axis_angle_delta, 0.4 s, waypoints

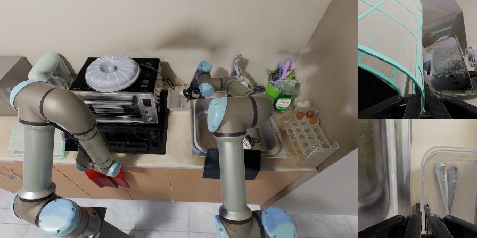R 771 -82 181, 9 27 -96, 1 96 27, 6. L 505 605 251, 60 74 -31, 44 3 90, 6. Camera -126 -48 1101, 62 2 -78, 3 -100 0

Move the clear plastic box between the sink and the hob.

right position: -1.9 0.1 2.0; rotation: 0.56 0.83 -0.05 0.2; gripper: 0.0
left position: -0.1 -1.6 -0.5; rotation: -0.78 -0.34 -0.53 0.2; gripper: 1.7
